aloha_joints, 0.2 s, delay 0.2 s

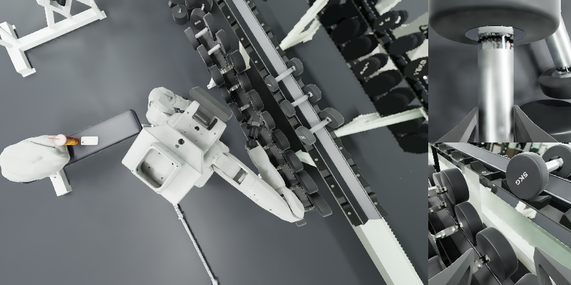R joints 0 -86 46 140 -41 11 -38, 414 -205 744, 90 42 -9, 43 -87 24, 57. L joints 21 41 -90 -56 -53 -34 48, 179 385 103, -47 20 -86, -21 92 34, 33. Torso joints -591. Base. Camera -20 -115 1708, 10 4 -99, 62 -79 4
[0.372, 0.712, -1.564, -0.978, -0.917, -0.593, 0.841, 0.36, -0.004, -1.507, 0.795, 2.448, -0.721, 0.197, -0.657, 0.63, -0.591, 0.000, 0.000, 0.000]

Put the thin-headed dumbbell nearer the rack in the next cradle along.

[0.381, 0.808, -1.550, -1.136, -0.886, -0.562, 0.914, 0.00, -0.004, -1.507, 0.795, 2.448, -0.721, 0.197, -0.657, 0.65, -0.591, 0.000, 0.000, 0.000]
